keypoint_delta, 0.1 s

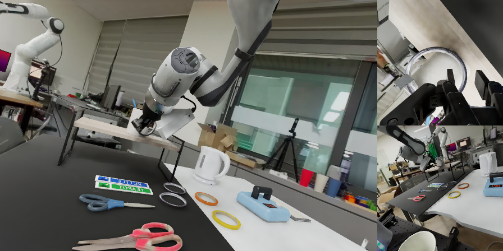R -154 56 679, -31 55 78, -46 63 -63, 34. Camera 264, 0 0 100, 95 -30 0

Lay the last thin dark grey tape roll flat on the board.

R490515516501499501496504494
